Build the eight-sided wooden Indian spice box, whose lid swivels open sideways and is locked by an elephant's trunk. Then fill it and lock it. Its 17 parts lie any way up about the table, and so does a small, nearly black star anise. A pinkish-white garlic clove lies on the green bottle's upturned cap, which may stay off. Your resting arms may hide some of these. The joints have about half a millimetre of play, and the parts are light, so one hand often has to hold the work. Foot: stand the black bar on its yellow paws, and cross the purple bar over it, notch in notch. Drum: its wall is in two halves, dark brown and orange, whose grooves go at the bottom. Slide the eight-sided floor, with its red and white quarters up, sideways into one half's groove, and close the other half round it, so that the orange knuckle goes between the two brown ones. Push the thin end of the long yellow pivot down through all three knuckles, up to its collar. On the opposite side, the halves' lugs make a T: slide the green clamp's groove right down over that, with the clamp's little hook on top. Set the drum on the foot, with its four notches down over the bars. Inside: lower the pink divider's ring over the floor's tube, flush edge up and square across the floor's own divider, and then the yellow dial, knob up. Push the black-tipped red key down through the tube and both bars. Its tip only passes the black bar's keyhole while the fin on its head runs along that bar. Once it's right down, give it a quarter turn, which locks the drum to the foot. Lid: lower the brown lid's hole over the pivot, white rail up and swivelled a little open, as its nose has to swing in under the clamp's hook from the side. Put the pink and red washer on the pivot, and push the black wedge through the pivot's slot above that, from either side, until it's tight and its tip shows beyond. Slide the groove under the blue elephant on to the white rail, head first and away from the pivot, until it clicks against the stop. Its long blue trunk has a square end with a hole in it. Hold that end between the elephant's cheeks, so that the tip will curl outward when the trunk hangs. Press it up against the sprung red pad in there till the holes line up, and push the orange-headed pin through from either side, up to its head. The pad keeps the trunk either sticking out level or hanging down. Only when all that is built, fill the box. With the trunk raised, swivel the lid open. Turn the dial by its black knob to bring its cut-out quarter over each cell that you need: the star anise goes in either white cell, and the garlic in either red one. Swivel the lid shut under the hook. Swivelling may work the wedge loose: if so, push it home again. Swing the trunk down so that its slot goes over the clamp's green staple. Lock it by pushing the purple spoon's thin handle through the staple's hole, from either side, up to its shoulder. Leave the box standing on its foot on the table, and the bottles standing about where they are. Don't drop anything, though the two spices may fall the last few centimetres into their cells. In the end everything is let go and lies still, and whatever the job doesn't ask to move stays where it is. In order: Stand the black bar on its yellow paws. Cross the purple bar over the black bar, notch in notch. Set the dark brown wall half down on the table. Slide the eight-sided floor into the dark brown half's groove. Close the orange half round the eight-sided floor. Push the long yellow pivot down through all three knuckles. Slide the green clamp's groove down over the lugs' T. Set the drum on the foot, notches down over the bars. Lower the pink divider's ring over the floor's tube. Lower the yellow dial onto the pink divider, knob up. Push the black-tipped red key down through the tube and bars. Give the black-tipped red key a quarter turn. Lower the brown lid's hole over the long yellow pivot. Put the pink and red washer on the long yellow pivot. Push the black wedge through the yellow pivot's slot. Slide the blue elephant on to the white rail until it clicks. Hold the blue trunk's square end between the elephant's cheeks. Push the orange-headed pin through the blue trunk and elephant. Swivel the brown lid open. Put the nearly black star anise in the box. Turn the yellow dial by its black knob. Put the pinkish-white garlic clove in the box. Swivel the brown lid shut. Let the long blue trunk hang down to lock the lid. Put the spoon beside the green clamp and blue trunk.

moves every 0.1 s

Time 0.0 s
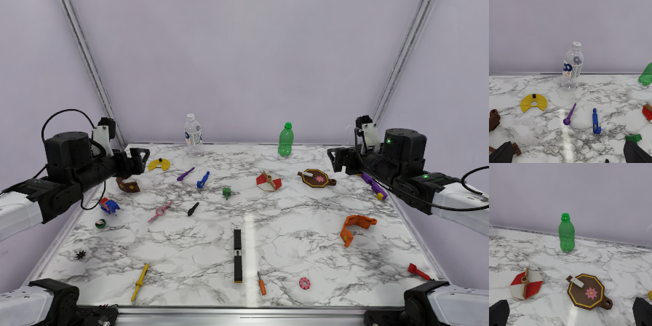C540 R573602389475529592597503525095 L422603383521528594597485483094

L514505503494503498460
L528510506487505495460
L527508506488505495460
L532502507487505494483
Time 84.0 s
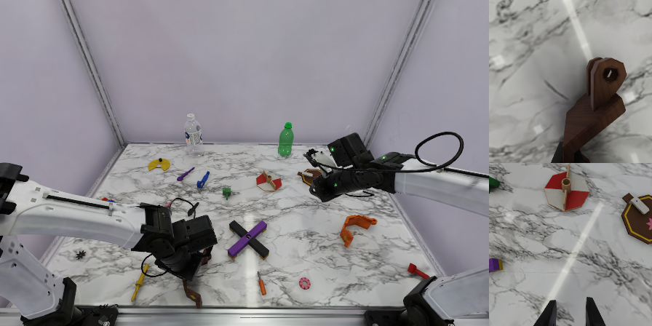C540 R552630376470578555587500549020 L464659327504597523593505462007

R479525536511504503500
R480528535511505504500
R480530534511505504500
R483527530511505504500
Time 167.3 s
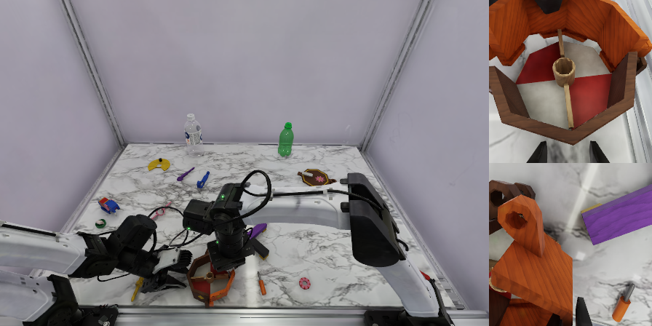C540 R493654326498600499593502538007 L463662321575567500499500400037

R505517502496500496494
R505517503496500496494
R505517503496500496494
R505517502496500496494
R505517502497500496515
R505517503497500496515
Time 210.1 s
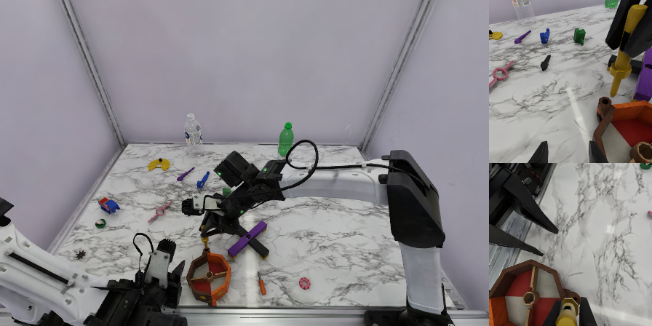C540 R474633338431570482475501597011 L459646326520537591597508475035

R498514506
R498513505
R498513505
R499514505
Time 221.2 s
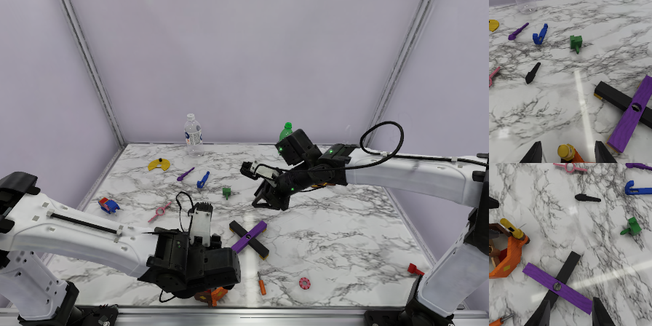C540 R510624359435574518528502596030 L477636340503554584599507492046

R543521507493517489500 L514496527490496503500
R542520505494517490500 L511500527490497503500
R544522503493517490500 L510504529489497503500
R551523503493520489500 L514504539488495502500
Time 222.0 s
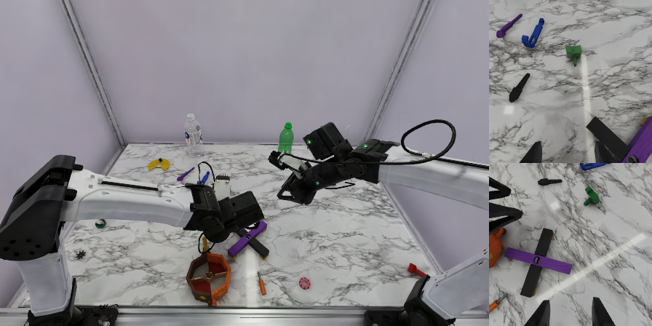C540 R528620363443576531551503586030 L485637360494566574600507502046

R543524500493517490500 L508506533492497498500
R543523499493517490500 L505509531492498498500
R544525497493518490500 L505512531492499498500
R550527497492521489500 L506513540492498496500
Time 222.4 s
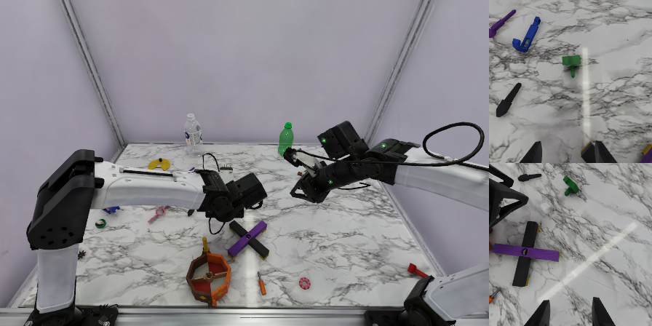C540 R537619363449577537562503578030 L487641370491571570600507506046

R542526497492517490500 L504510533494499497500
R542524496493517490500 L503511533494499496500
R542526495492518490500 L505509532495500495500
R545528493492519490500 L507509536495500493500
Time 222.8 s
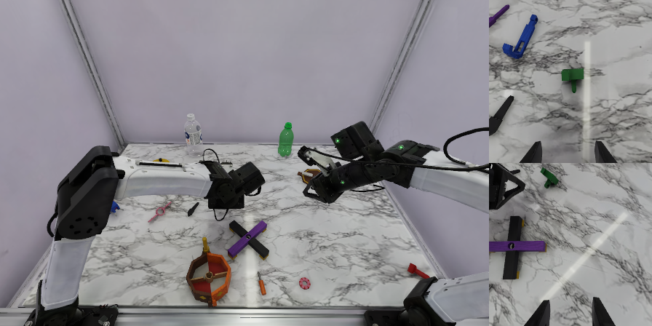C540 R546618363455579543572503569030 L486645380490575565599506508046

R542526494492518491500 L503509535496499494500
R539526494493516491500 L503508529497500495500
R535527494493515491500 L505505523498501495500
R533528493492514491500 L507504519499501495500
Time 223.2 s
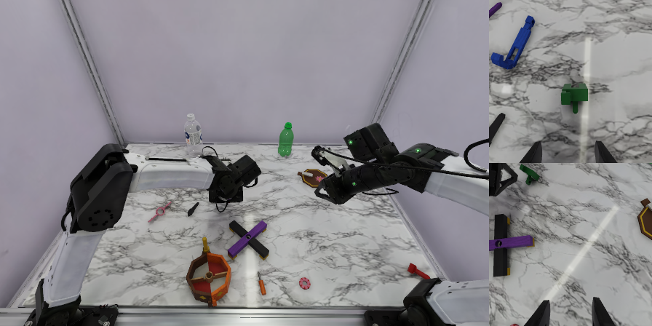C540 R553618362461579547579503561030 L485649387490578562599505510046

R530528494492513491500 L505502518499501495500
R528527495493511491500 L504501518500500495500
R526527495493511491500 L504501517500500495500
R525527494493510491500 L504500517500500495500
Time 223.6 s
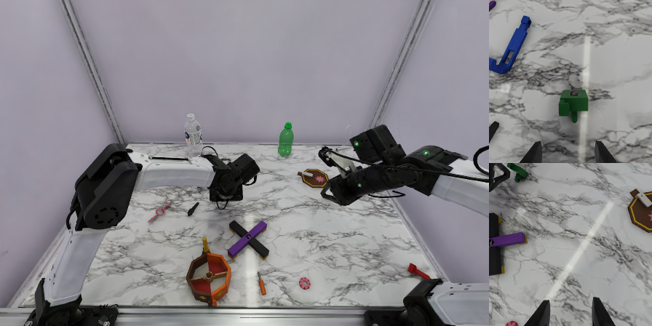C540 R557618361464580549583503556030 L485651390490579561599505510046

R525526495493510492500 L504500516500500495500
R524526495493510492500 L504499516500500495500
R522527496493509492500 L504498513500500495500
R518526496493507492500 L504497511501500496500
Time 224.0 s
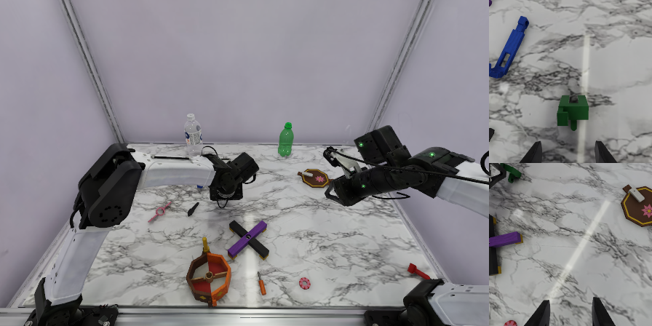C540 R559618361466580550585503553030 L485653392490579560599504511046

R516527496493506492500 L504496509501501496500
R515526496493506492500 L504495509501501496500
R515526496493506492500 L504496509501500496500
R515526497493506492500 L503496508501500496500
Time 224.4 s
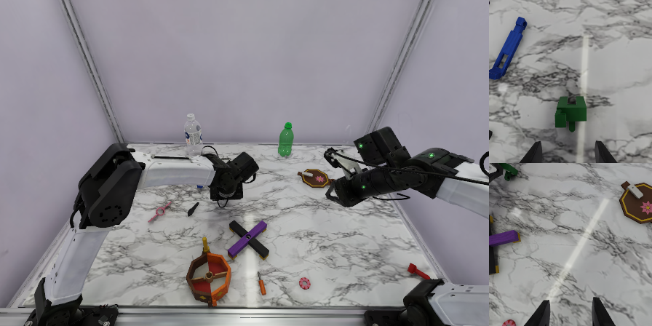C540 R561619361468581550586503551030 L485653393492579560599503510046

R513523497493505493500 L503496508501500497500
R509516499495503494500 L502497506
R505508500497501497500 L502498503
R502503500
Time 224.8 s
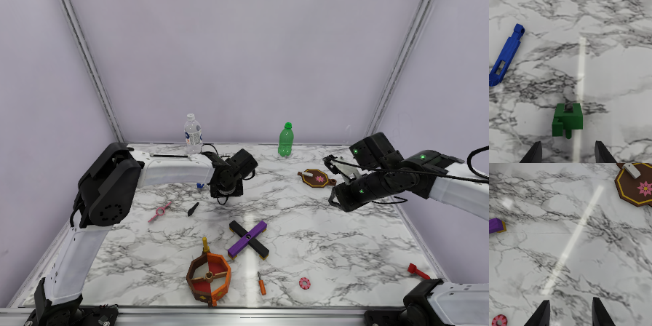C540 R564624360475585546588500548030 L486652394494579561599500510046

hold
hold
R498500499
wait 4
R498499500
hold
hold
L500507504
L499512509
L499515512
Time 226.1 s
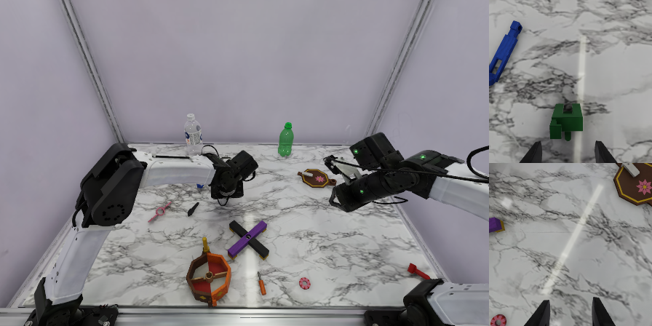C540 R564625360475585546588500548030 L486654395493579560600501510046

L499512512501501500500
L500506512
L502502511502501498500
L502504509
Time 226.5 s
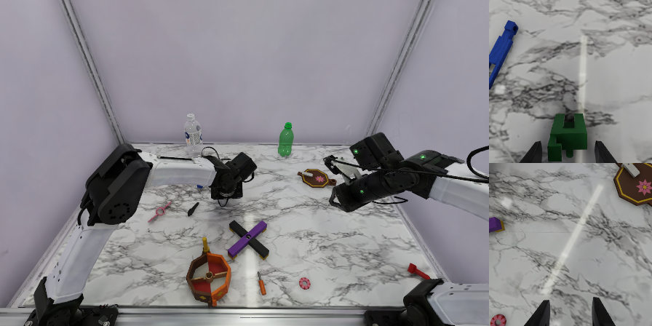C540 R564625360475585546588500548030 L485657398493579561600502509046

L501506509
L501506509
L501505510
L501502509
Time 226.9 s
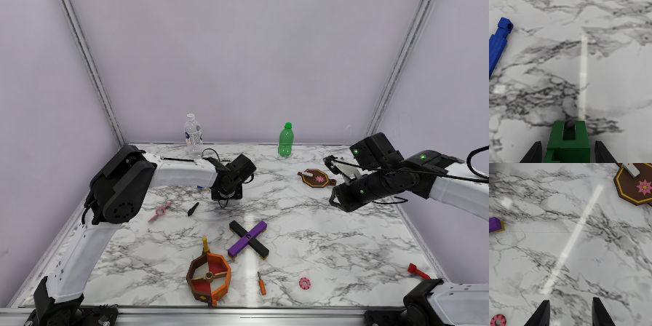C540 R564625360475585546588500548030 L485660399492579561600502509046

L501499507
L501498505
L502497504
L502497503
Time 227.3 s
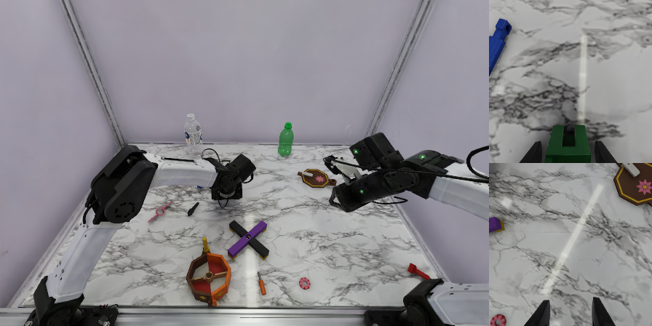C540 R564625360475585546588500548030 L485661400493579561600502509046

L501497503
L501497503
L500498502
L500498502
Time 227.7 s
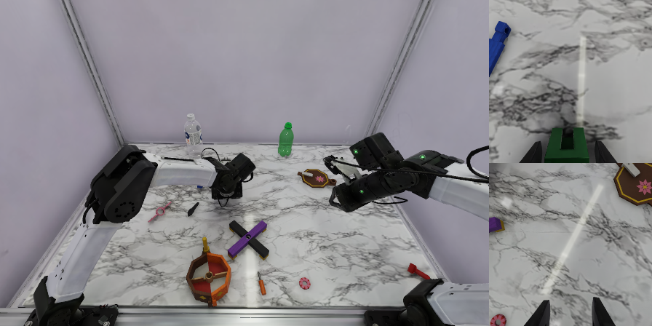C540 R564625360475585546588500548030 L485660401494579561600501509046

hold
hold
hold
L500499500500500500474
L500499500500500500474
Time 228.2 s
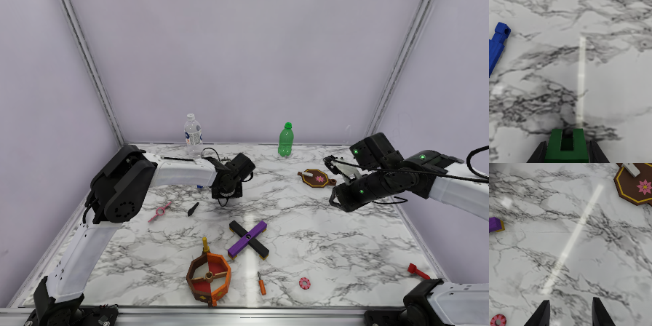C540 R564625360475585546588500548030 L485660401494579561600501509033

L500499499500500500484
L500500499500500500491
L500500499500500500491
L500500499500500500491
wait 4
R487505497499500497500
R474512494497500493500
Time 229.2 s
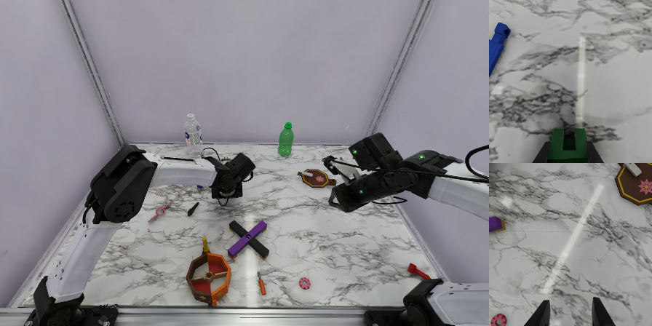C540 R562625360475586545587500549030 L486660401494579561600501509030

R471513493497501492500
R472514493499504490500
R476513493501507490500
R475513492503507489500
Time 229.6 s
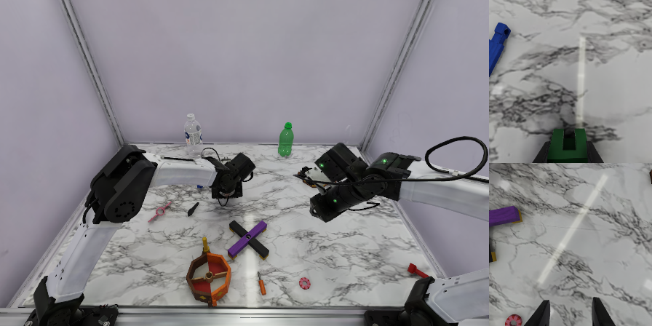C540 R549631355480590540584494554030 L486660401494579561600501509030

R473514489504506488500
R475513488506507488500
R476511487508507488500
R478510484510506489500 L502490496
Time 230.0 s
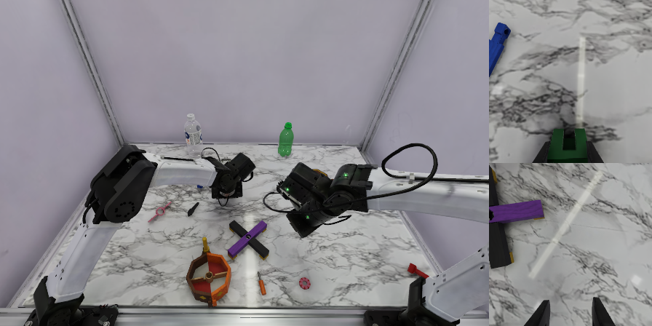C540 R536637349488590541581485556030 L486660401494579561600501509030

R479510483512506489500 L505479492499500499490
R481510483513505490500 L508470488
R482508482514505491500 L513462478497501498490
R484507482515504493500 L518456470497501496490
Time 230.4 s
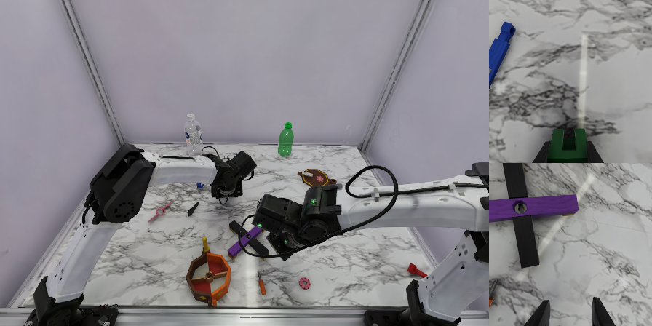C540 R526642340494588548578474557030 L486657399493580559600502510030

R485505481516503494500 L523454461496501494490
R492501489514504495500 L518462468497500495490
R493500488515503496500 L514466467496499495490
R492500486516502497500 L510468465495499496490
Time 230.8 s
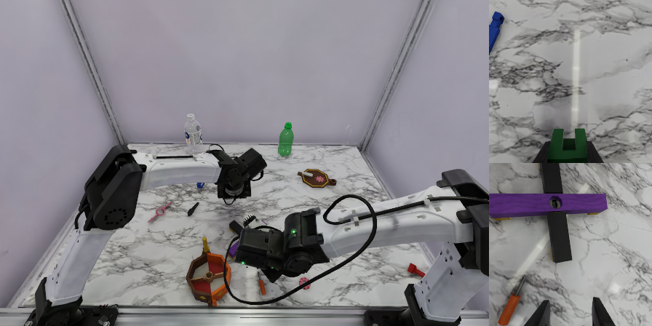C540 R519645332495583555576468556030 L493649389497582557600498507030

R488502480518500497500 L509466461494498496490
R492501485515500497500 L509467468496498496490
R493500485516500498500 L510465465496499496490
R494498484517500499500 L507467461495499496490
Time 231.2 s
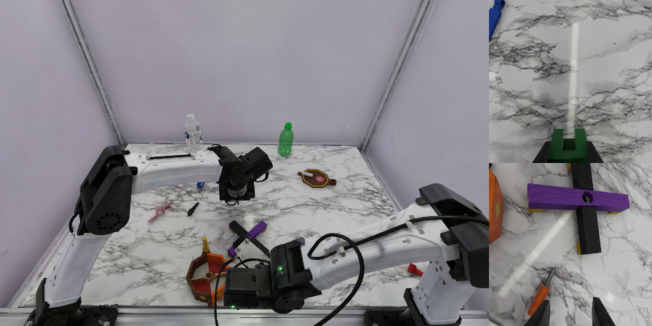C540 R513648323493578562573462557030 L496643380499585553600496508030

R491499479519499500500 L505466456494498497490
R494499483516498499500 L503470464495498497490
R496498483517498500500 L502469462495498497490
R497496483518498502500 L499472460495498498490
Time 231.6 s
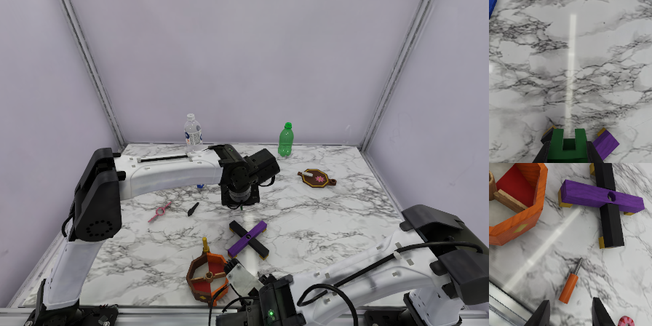C540 R509651313488572568570457557030 L498637369501587549600495508030

R493496478519496503500 L498471454494498498490
R496496482517497502500 L497473464495498498490
R498496481517496503500 L497475460495498497490
R498494481517496505500 L495479457494497498490
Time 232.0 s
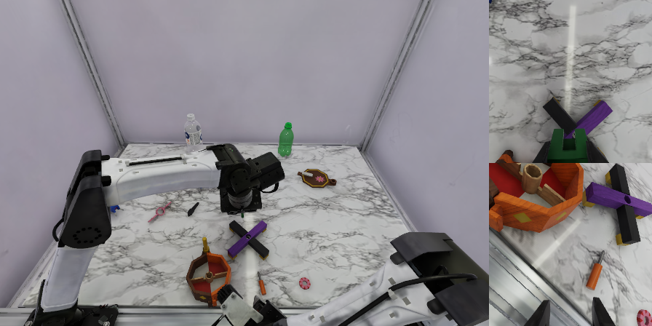C540 R506653303481565574568454558030 L499633359502589545599493509030

R497495476519494506500 L494481450493497499490
R498494481517495504500 L491485460494497500490
R499494481516495505500 L489491458494497500490
R499492483516495506500 L487496456494496501490
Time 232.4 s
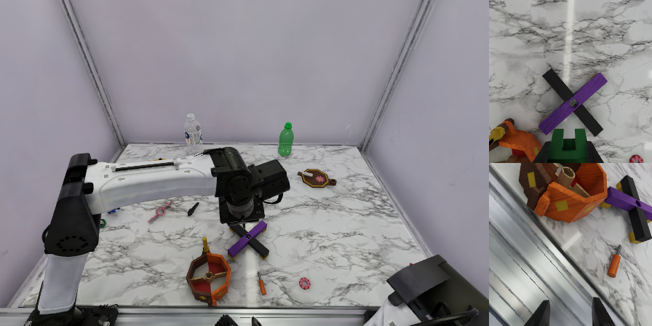C540 R504656293473558577566453559030 L500629347504591542599491510030

R499493479517493507500 L483500451493496502490
R500492484515494506500 L485501461494496502490
R502491493513496504500 L483505459494496503490
R502487505511500503500 L481509459494496503490
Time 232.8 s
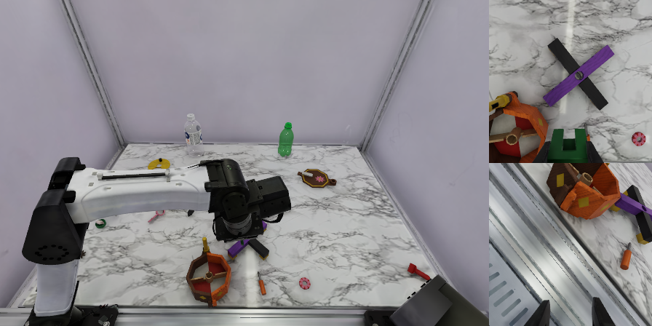C540 R504657285465552578563452561030 L498631336503593537599492512030

R501486511510501503500 L478513455493495504490
R502487511509501502500 L481508465495496503490
R503489512509501501500 L482509464495496502490
R503489512509501500500 L478512464495496503490
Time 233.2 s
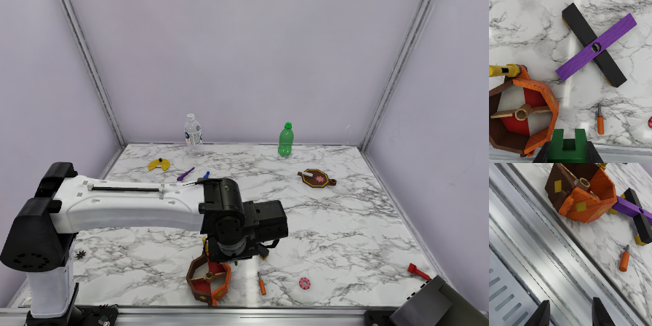C540 R503656285465550579565452559030 L495635325500594533599495515030

R503490511509501500500 L474516459495495504490
R502492509507500500500 L481510470496496503490
R501495505505500500500 L482510471496496502490
R500498502 L482509475497496502490
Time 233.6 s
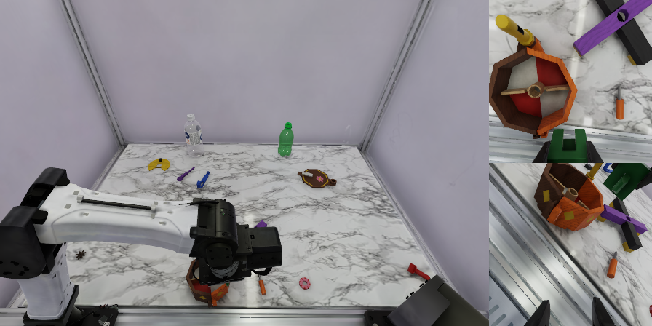C540 R504654287465545582565449556030 L490639316498595530599497517030

L478511475497495503490
L482506481498496502490
L485505482498497502490
L485505485498497502490
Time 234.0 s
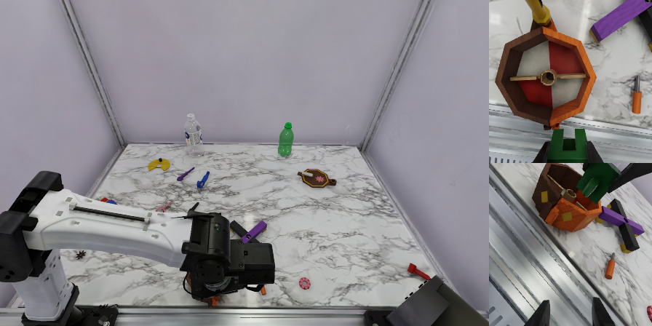C540 R504654288465544583565448555030 L487642311496596528598498520030

L484505486498498503490
L484505487498498503490
L486503489499499503490
L488504491
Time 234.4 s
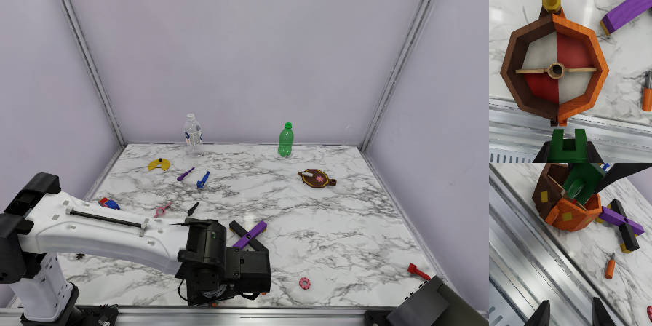C540 R504654288465544583565448555030 L485644308495596527598499521030

L489505493
L489507494499499503490
L489508495499499503490
L490505495
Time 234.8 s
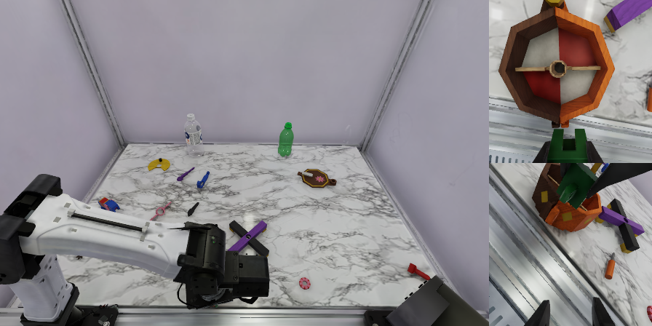C540 R504654288465544583565448555030 L484646308495596527598499521030

L490503495
L491501496
L490501496
L490501496499500503490
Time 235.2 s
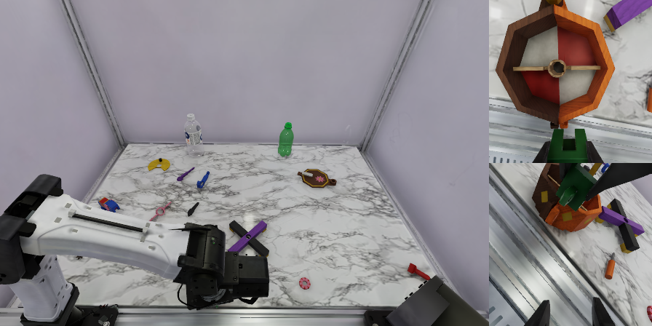C540 R504654288465544583565448555030 L484646307495596527598499522030

L489500496499500503490
L490500496500500503490
L493498497
L494498498
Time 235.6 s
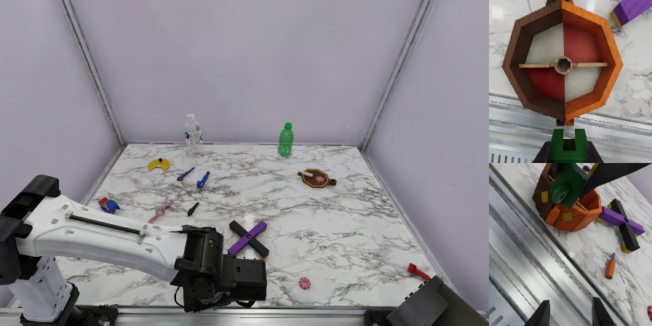C540 R504654288465544583565448555030 L483646306494596526598500521030

L495500500
L497500501
L498500501
hold
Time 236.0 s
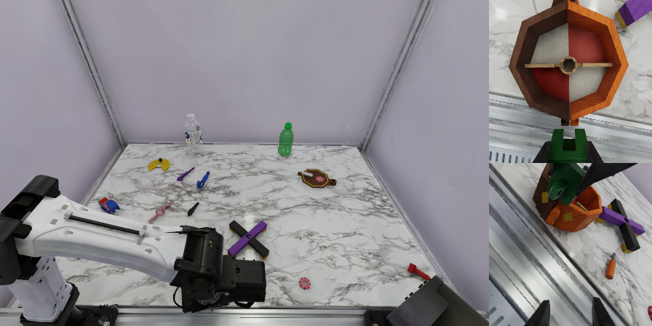C540 R504654288465544583565448555030 L482646306493596526598501522030

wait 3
L501500502
L500501502
L501502502
L501502501
L502502501
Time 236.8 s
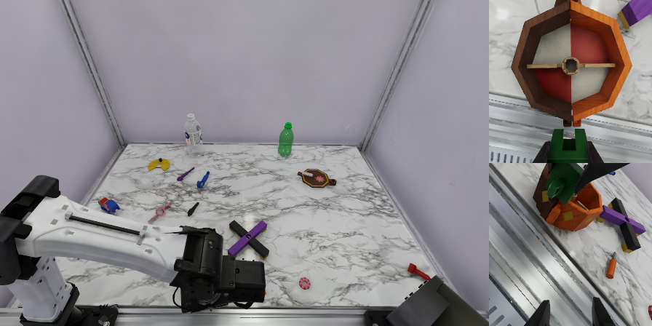C540 R504654288465544583565448555030 L481647306492596526598502522030

L503503501500500499490
L503503501
L504502501
L504502500
L504501500
L505501501
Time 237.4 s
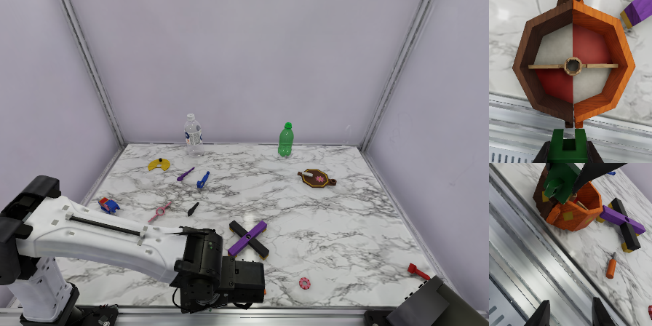C540 R504654288465544583565448555030 L481647306492596526598502522030

L504501500
L503501500
L502501500
hold
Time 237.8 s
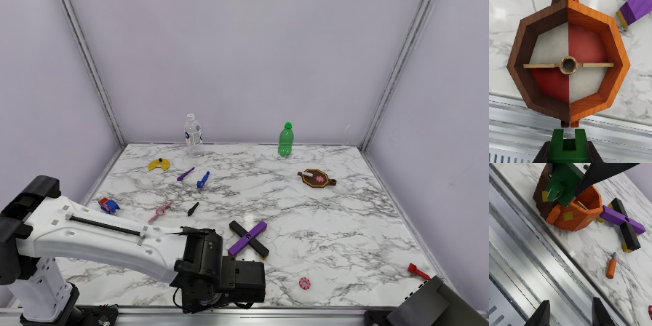C540 R504654288465544583565448555030 L482647306493596526598501522030

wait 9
L500502501
L500505501
L500507501
L501508501
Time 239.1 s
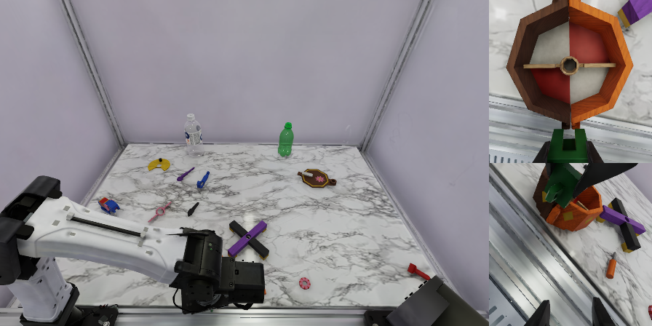C540 R504654288465544583565448555030 L482648306493596526598501522030

L502508501
L502508501
L502509500
L502510499
